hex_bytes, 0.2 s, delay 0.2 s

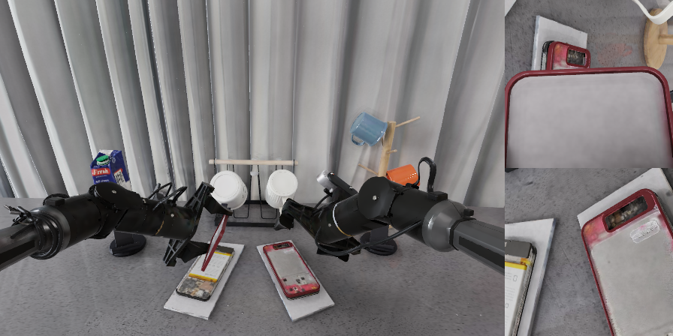R 99 347 482, -41 69 60, 84 54 -5, 99. L -74 332 481, 66 53 53, 46 -84 27, 75. Camera 476, 0 39 92, 100 0 0

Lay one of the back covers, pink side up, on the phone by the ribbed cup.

7A977D76E8DA7E79990007518868497227C36AE4C8
